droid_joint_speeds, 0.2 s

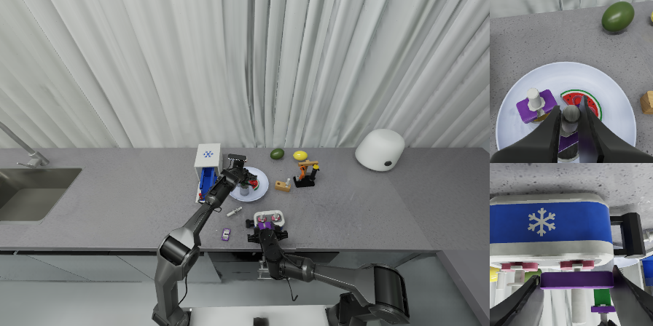R joints 67 87 -55 -63 52 -80, 272 -38 92, 80 7 -59, -8 100 1, 49. L joints -30 111 -109 13 42 -20, 493 41 167, 72 -22 -66, -30 -95 -1, 13. Camera -64 31 822, 69 0 -73, -2 -100 -2

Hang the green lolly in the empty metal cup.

[0.00, 0.00, 0.00, 0.00, 0.00, 0.00, 0.93, 0.00, -0.01, 0.34, 0.10, -0.32, -0.13, 1.00]
